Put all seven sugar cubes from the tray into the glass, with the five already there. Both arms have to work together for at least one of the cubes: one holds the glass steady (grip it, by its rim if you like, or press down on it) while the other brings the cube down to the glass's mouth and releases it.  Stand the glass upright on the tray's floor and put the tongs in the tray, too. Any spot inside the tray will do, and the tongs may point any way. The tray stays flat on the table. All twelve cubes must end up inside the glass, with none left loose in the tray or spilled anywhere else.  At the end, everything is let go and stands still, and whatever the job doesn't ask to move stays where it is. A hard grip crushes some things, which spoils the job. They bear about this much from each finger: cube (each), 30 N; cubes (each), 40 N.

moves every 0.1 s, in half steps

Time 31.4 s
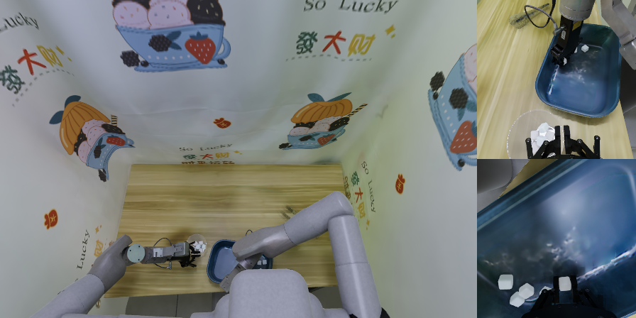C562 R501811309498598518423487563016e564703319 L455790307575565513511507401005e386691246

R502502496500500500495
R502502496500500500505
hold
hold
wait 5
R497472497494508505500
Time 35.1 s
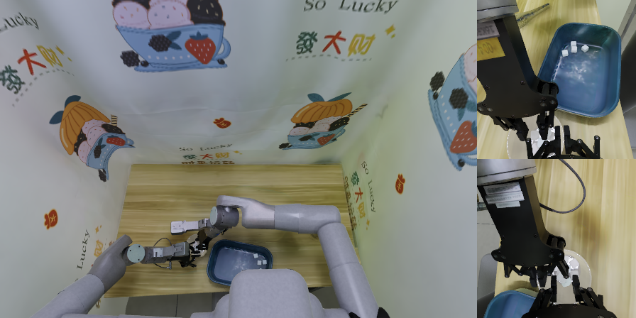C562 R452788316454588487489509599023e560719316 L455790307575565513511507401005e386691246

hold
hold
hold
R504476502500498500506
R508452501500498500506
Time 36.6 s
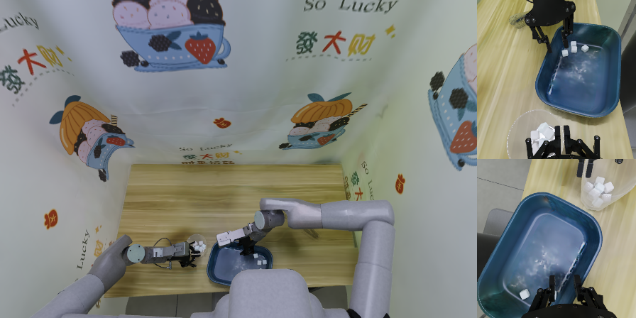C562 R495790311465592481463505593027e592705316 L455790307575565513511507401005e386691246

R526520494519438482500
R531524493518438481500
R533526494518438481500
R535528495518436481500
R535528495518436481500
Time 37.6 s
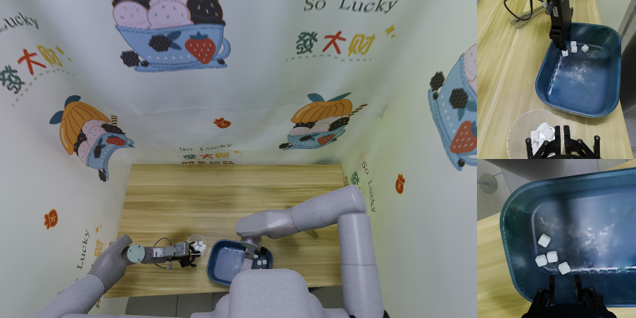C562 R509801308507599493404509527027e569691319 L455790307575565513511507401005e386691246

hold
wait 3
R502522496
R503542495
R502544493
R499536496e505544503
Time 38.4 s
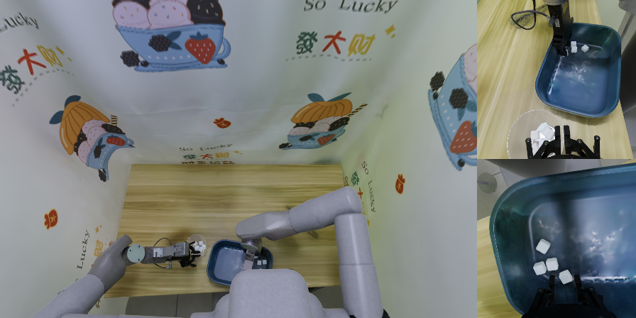C562 R509808308508599493404509526028e568694319 L455790307575565513511507401005e386691246

R499528498e512544503
R501524494
R500514497498502501492
R500508500501500502492
R501504502501500502486
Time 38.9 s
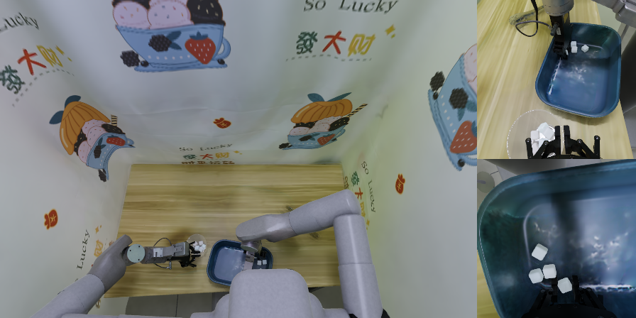C562 R509812307507600493404509526020e569700319 L455790307575565513511507401005e386691246

R502502499500500500490e508514501
R502502499500500500492e508514501
R500502497498502501492
R500502500500502500492
R496476501497510503490
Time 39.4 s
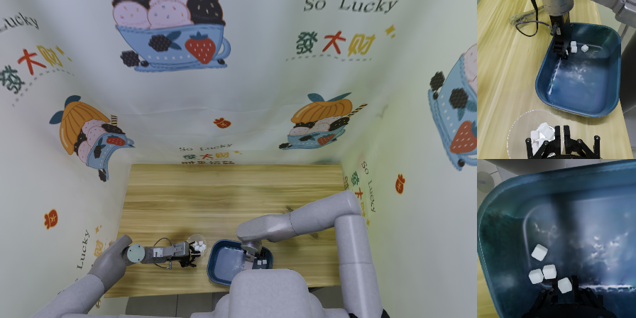C562 R509811307507599492404509527020e571702319 L455790307575565513511507401005e386691246

R490450500494520505490
R478448508492540512490
R469462509488556517490
R468470508485564520490
R470472504482564519490
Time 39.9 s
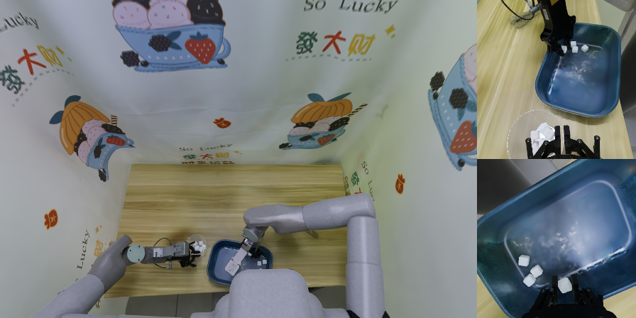C562 R502801308488598483424502565020e582704318 L455790307575565513511507401005e386691246

R470474504482562519490
R471476505484562518490
R471476505482564519490e560576470
R470476504482564519490e557586462
R465476505482558519490
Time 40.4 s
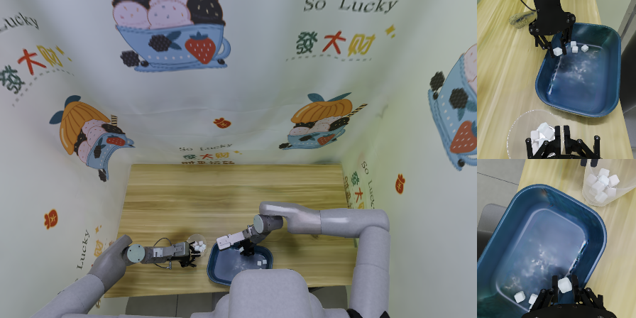C562 R493794311462591485472504596020e593719313 L455790307575565513511507401005e386691246

R458474508485550517490
R430462531490528510490
R401450546495506504490
R373452540e377468542
R363462520e366470531
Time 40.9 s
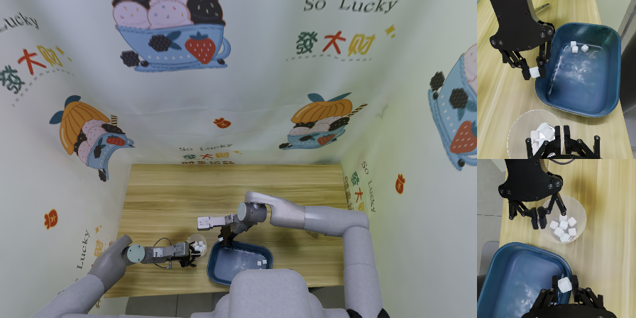C562 R471785319454588487489509599020e580725314 L455790307575565513511507401005e386691246

R375484495
R388496479
R428516478
R465534485
R490528498e490494500
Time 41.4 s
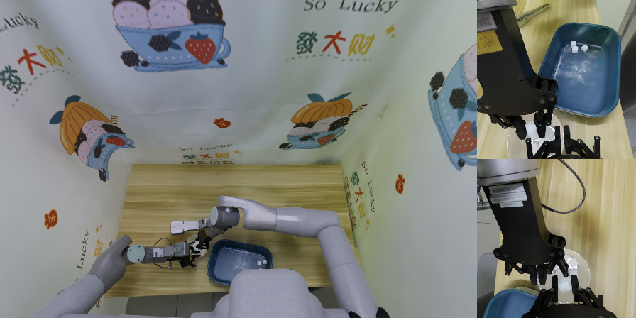C562 R452788316454588487488509599020e560725314 L455790307575565513511507401005e386691246

R497510500e495488504
R501496507
R498496504
R500496503
R500496503
hold
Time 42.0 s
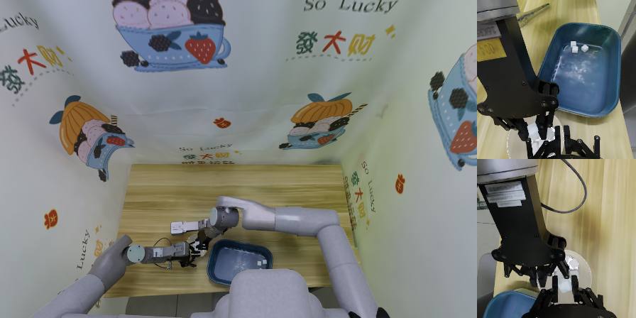C562 R452789316454588487488508599020e560724315 L455790307575565513511507401005e386691246

hold
hold
hold
R500500500500500500514
R500500500500500500506
hold
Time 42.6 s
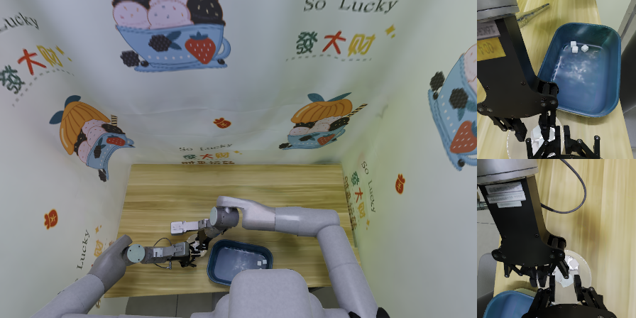C562 R452788316454588487488508599027e560724315 L455790307575565513511507401005e386691246

hold
hold
hold
hold
R506476501
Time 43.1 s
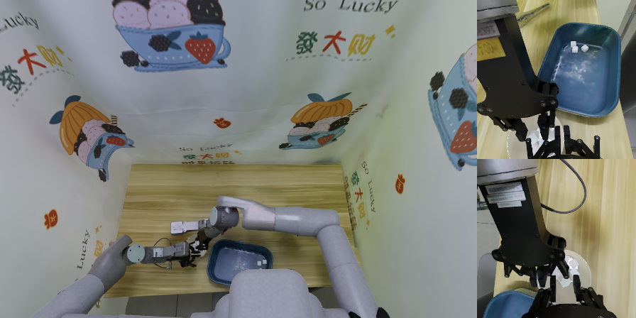C562 R453788316455588487488508599025e561723315 L455790307575565513511507401005e386691246

R510452502
R547458514
R586480524
R623500519e619468507
R639510504e634466495
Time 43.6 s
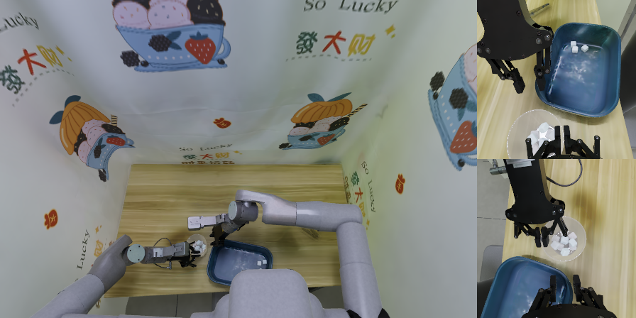C562 R471782318454588486487509599025e577719316 L455790307575565513511507401005e386691246

R636524468
R622532435
R606546425506504482500
R596552441515508465500
R581550448522506454500e465462523
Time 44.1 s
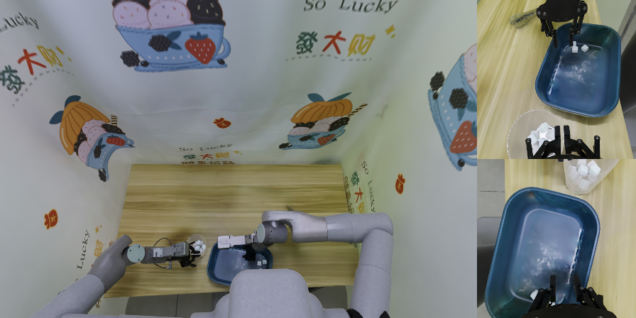C562 R499792306469595497494501600025e596719312 L455790307575565513511507401005e386691246

R580556459530506445500
R579550480536504443500e388412549
R582550483536504443500e363402543
R563534493529502456500e394424528
R538512506518498475500e440458512
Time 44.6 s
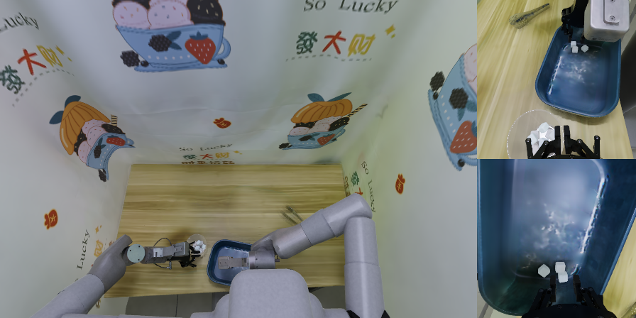C562 R512801301502599516496484599025e578706319 L455790307575565513511507401005e386691246

R507500505506496495500
hold
hold
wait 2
R499506498498512501500
R499512498497526505500
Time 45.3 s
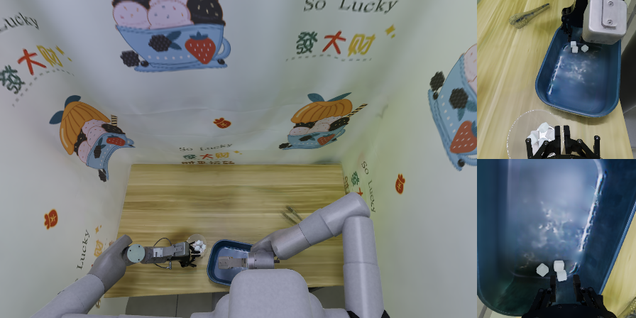C562 R512801301502599517502483599025e577705319 L455790307575565513511507401005e386691246

R497514503498532507500e493486501
R498516501498536507500e494488502
R498512507501534507500
R497514503499534508500
R500526500497524505500
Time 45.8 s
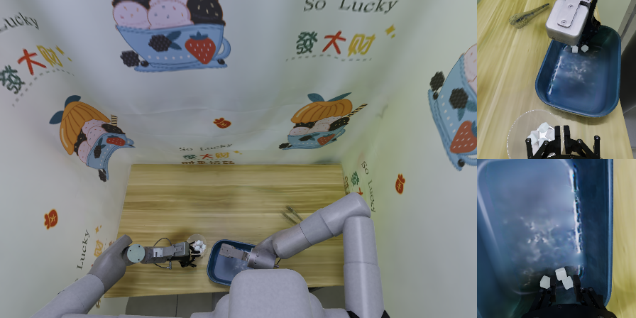C562 R512805302500599515532486594025e577705319 L455790307575565513511507401005e386691246

R500536500498514501500
R500534500500508500500
R499530496
R499518496498500501492
R500510497498500501492
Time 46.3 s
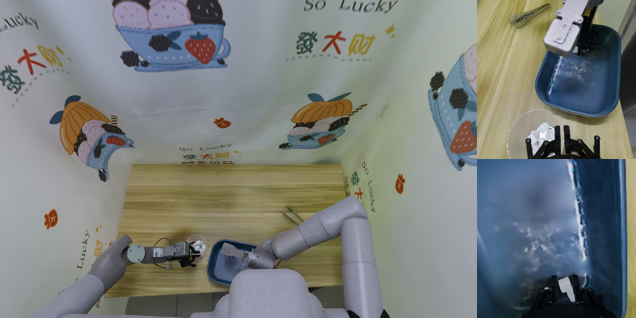C562 R512811301499599514536487592021e577710318 L455790307575565513511507401005e386691246

R500504503500500500489
R501504502499500498492
R501502502499500498493
R501502502502502499493
hold
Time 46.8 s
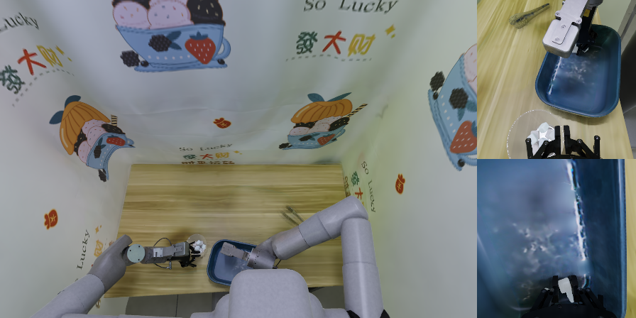C562 R512811302500599514536487592018e577709318 L455790307575565513511507401005e386691246

R487470503500496503490
R474438506497494505490
R436416523497486515490
R408412535496478524490
R397420554496476527490
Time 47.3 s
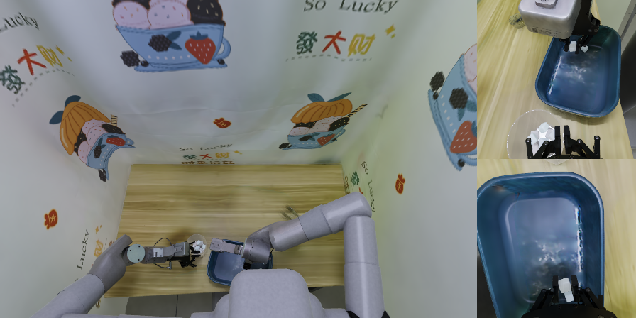C562 R500797303489599509526495596018e577703319 L455790307575565513511507401005e386691246

R399428568494478525490
R399442576492480525490
R395454574492478525490e468494502
R385472539490478526490e441480503
R370476520494474528490
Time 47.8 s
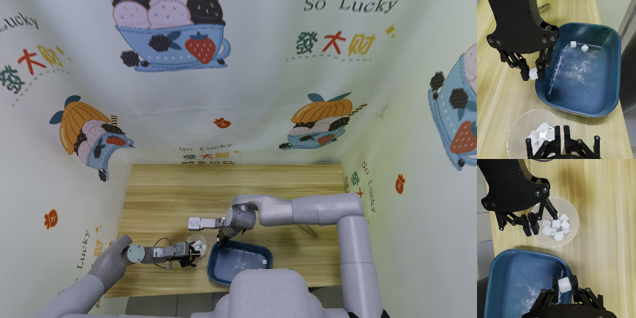C562 R470784319463593494501506600018e570703319 L455790307575565513511507401005e386691246

R384492496495476522490
R401502482495480517490
R438522483498490510490
R468538489
R491528495
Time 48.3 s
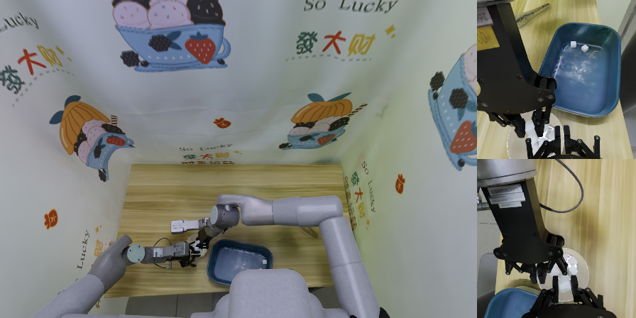C562 R453787316455588487489508599018e558705318 L455790307575565513511507401005e386691246

R495508497e499516498
R496498501e502512499
R496498498
hold
hold
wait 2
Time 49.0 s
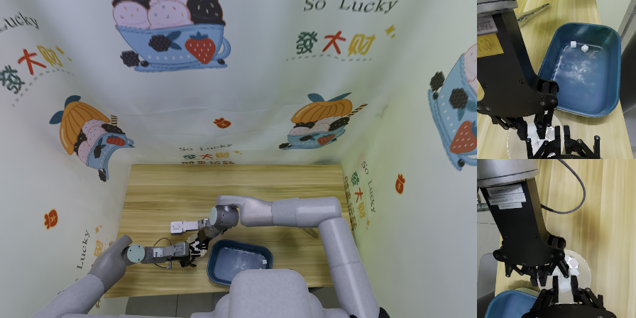C562 R452788316455588487489508599018e557707318 L455790307575565513511507401005e386691246

R500500500498498501514
R500500500498498501511
R501502502500500500508
hold
hold
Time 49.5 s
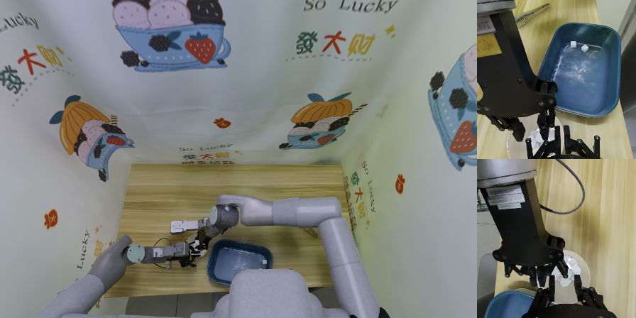C562 R452788316454588487488509599028e558707318 L455790307575565513511507401005e386691246

hold
R511480501500502497500
R522462505500504497500
R556468519501512492500
R593486530503520485500
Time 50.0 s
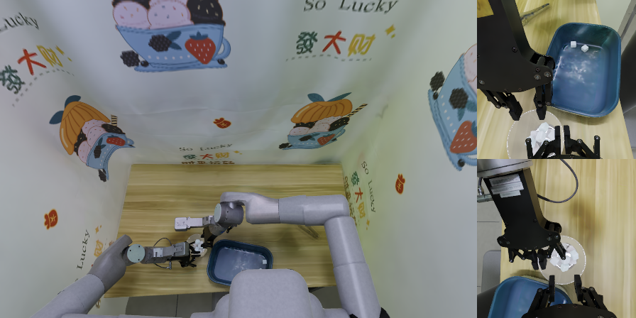C562 R461783318459590490496509599028e564705319 L455790307575565513511507401005e386691246

R617500511502526480500
R625506490500530477500
R613516446497528477500e564494497
R597522420498526478500e539464497
R596534415502524478500
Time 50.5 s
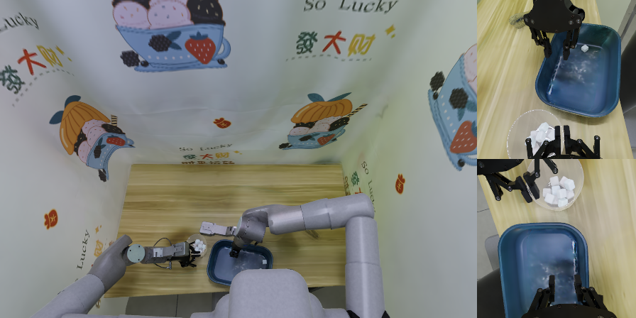C562 R489787308476597498525508597028e580704319 L455790307575565513511507401005e386691246

R597542422504524476500
R598552434502524478500
R597558448501522479500
R578550463497518484500
R557540469497512490500
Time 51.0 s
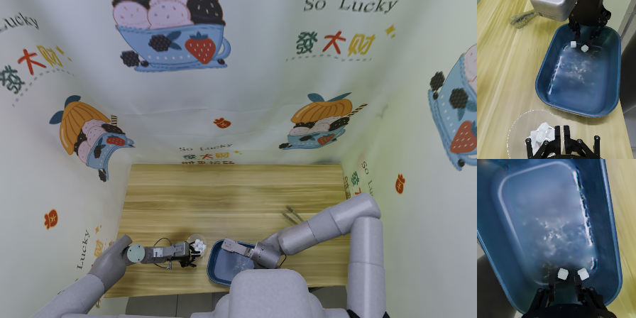C562 R510799296493600503543501590028e583703318 L455790307575565513511507401005e386691246

R529520485498506494500
R511506491
hold
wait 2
R500522500
R500542500
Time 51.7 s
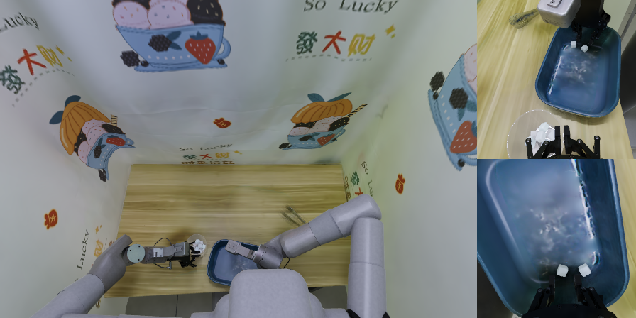C562 R514804295495600502545500589028e584705318 L455790307575565513511507401005e386691246

R500546497
R499536496
R499528496
R499524496
R497514497500500500492
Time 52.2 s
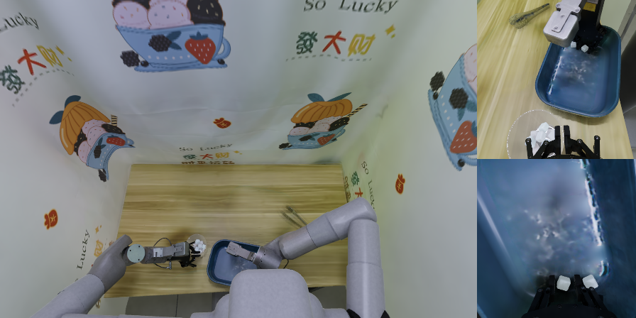C562 R514812294495600502546500589027e583711317 L455790307575565513511507401005e386691246

R499504498500500500492e502512499
R497500500501500502485e503510497
R497502500500502500489
R499500498500500500493
R499500498500500500493
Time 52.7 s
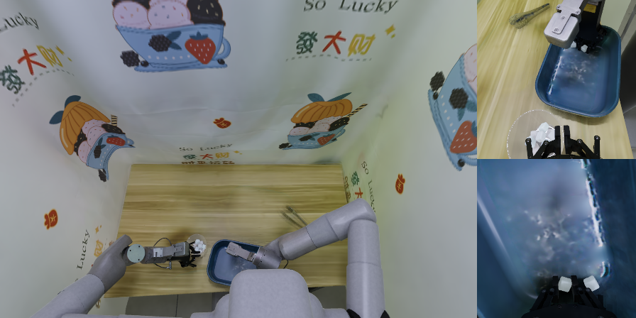C562 R514812294495600502546500589019e583711317 L455790307575565513511507401005e386691246

R500500500500500500493
R484466505500496503490
R470434511501492507490
R429414533503482516490
R404414546502474522490
R395422574504472525490e487486503
